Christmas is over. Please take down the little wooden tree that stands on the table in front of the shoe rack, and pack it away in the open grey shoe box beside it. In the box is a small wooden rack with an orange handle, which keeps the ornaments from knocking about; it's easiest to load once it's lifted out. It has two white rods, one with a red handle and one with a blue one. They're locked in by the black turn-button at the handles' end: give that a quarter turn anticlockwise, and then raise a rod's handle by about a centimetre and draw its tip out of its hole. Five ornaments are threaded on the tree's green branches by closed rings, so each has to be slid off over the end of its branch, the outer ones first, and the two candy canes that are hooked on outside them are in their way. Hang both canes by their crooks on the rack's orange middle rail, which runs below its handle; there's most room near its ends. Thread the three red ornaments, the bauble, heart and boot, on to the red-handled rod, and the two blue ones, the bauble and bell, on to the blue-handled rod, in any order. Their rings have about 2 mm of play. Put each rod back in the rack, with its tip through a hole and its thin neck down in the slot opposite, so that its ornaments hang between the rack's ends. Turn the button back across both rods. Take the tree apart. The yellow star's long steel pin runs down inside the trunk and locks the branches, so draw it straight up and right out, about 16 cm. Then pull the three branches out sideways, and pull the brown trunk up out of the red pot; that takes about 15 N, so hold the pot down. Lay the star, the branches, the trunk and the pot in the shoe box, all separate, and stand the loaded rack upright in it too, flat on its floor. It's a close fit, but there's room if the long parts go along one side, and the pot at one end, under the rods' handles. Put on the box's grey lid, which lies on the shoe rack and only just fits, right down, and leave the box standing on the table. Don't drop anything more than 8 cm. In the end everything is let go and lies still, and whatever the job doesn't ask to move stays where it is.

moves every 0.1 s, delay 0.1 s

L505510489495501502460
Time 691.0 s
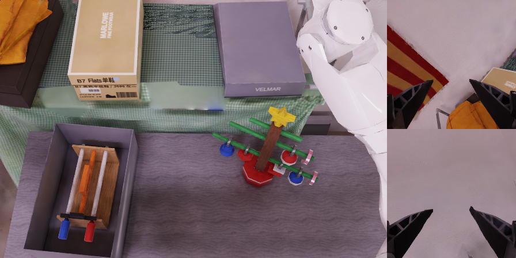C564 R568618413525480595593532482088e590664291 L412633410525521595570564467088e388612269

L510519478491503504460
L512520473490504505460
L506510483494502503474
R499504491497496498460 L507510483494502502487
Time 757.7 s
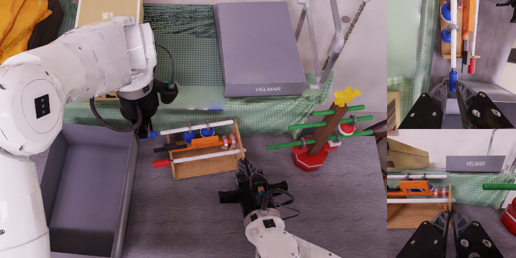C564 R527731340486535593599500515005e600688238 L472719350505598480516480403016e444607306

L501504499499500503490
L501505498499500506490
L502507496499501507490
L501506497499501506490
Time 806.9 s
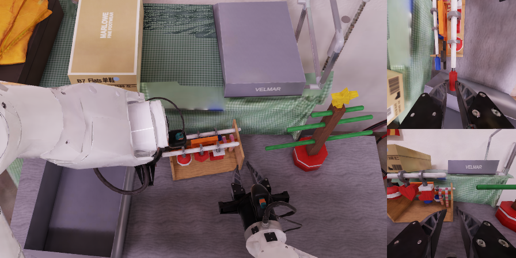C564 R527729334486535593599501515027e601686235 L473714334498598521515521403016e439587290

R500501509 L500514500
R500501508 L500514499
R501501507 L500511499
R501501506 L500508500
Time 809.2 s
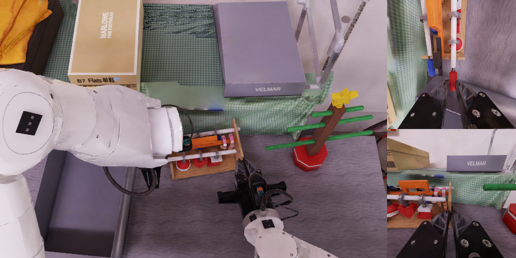C564 R527731340486535593599500515005e599688238 L474721336490598519514521403016e447593297

L508500500
L506501500
L506500501
L507500501
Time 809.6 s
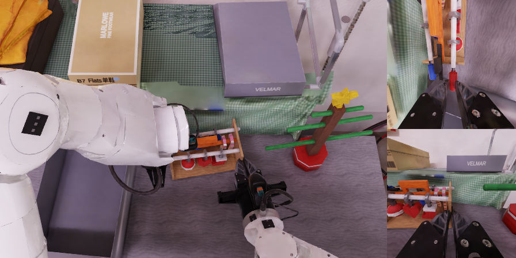C564 R527731340486534593599500515005e599688238 L476722337490598519514520403016e448593297

L507501501
L503501500
hold
hold
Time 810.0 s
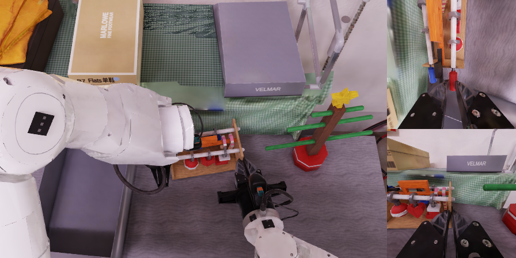C564 R527731340486534593599500515005e599688238 L478722337490598519514521403016e449594297

hold
L500501500501500500490
L500503499501499498490
L501505499
L499506499500500497490
L500506500500500496490
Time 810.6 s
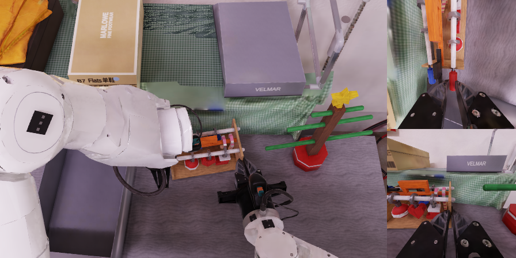C564 R527731340486534593599500515005e599688238 L479723337493598520514521403016e448594298

L499506500501499497490
L499505500501500497490
L499506499500500497490
L499504500
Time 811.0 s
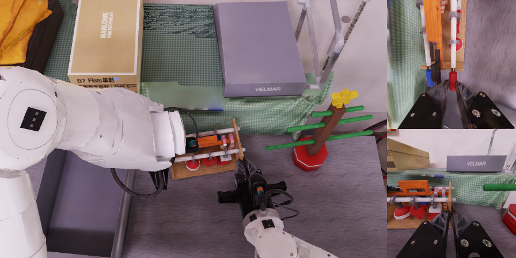C564 R527731340486534593599500515005e599688238 L478725337497598521515521403016e446595299

hold
hold
hold
L499500500500500499514
L499500500500500499510
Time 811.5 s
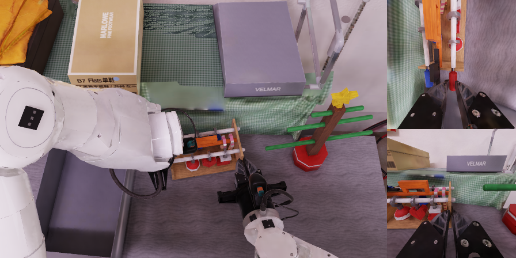C564 R527731340486534593599500515005e599688238 L478726337498598521516521403017e446596299

L500500500500500500507
hold
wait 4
L500483496
L501466493
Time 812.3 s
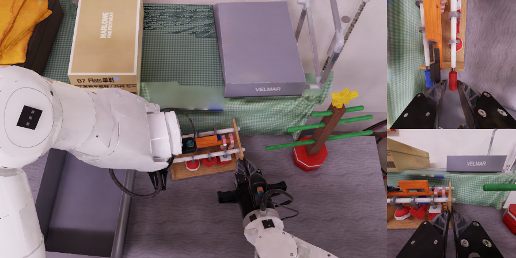C564 R527731340486534593599500515005e599688238 L478724335497598520515520403025e445594298

L506465505496500499519
L510474516492500498519
L510485522493500498512
L508494517495500499500
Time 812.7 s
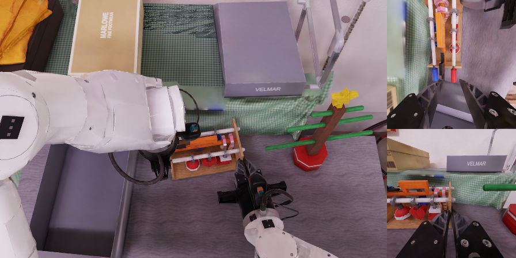C564 R527731340486534593599500515005e599688238 L481713339499599511515511402043e444591295

L505499511495500500500
L504500508496500500500
L503500508497500500500
L502500507497500500500
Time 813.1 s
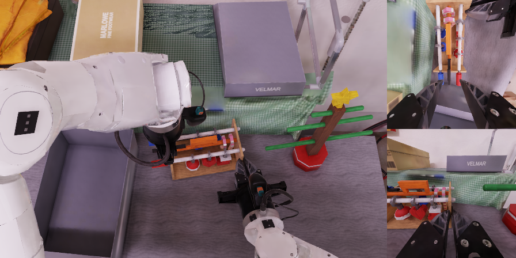C564 R527731340486534593599500515005e599688238 L484713342500600504515504401044e447593297

L502500507497500500500
L502500507497500500500
L501500504
L500501502
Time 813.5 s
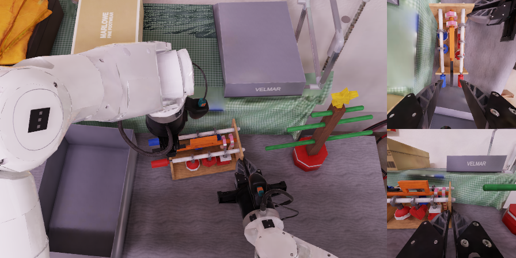C564 R527731340486534593599500515005e599688238 L485712344500600501515501401044e448595299

hold
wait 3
L499507500
L500513500
L501517499
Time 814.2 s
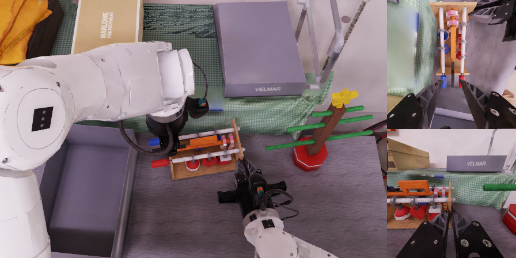C564 R527731340486534593599500515005e599688238 L485715345499600501515501401044e449596300

L502517499
L501511499499500500460
L501504499499500500460
L501500500500500500470
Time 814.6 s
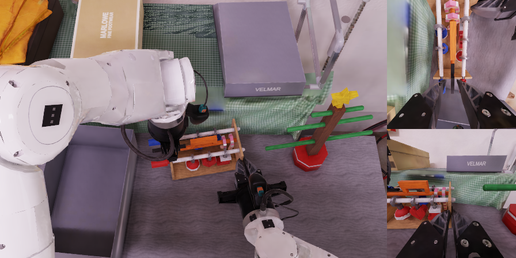C564 R527731340486534593599500515005e599688238 L485719344499600500515500401011e450599302

L500500500500500500490
L500500500500500499495
L500500500500500499495
L500500500500500500495
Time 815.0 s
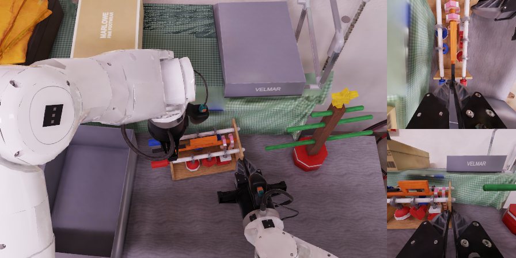C564 R527731340486534593599500515005e599688238 L485719344499600500515500401007e450599302

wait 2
L500500500500515500495
L500500500500530500495
L500500500500535500495
L500500500500535500495
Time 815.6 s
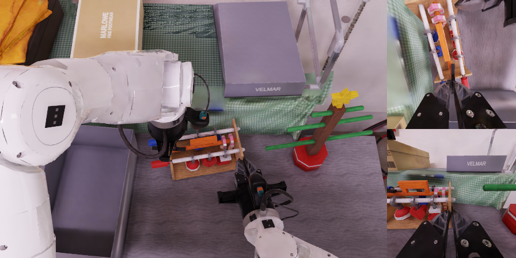C564 R527731340486534593599500515005e599688238 L485719345500600500481500402007e451598301

L500500500500535500495
L500500499500535500495
L500500499500535501495
L500500499500535501495
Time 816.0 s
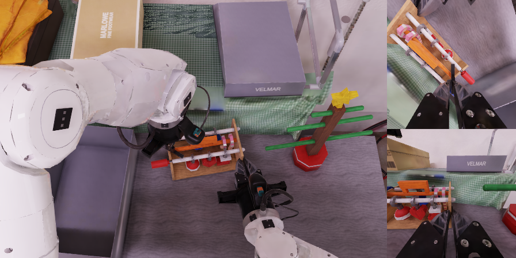C564 R527731340486534593599500515005e599688238 L485719345500600500434500425007e453597300

L500500499500535501495
L499500499499535500495
L499500499499535500495e497500500
L499500499500534500495
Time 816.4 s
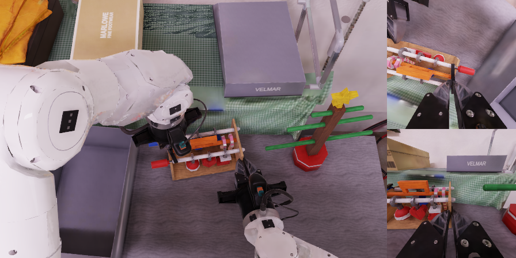C564 R527731340485534593599500515005e599688238 L485719345500600500405500468007e454597300

R501500500500501499516 L499500499500519500535
R501500500500501499516 L499500499500505500535
R499501500499500500513 L500500500500500500526
L500499501500500500507
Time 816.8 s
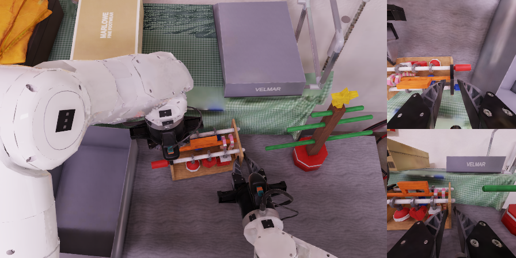C564 R527731340486535593599500515020e599688238 L485719344500600500401500485039e453597300

hold
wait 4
R503495488 L503488500499499499500
R506491476 L505476500498498497500
R519495480500500500540 L512476504497494493494
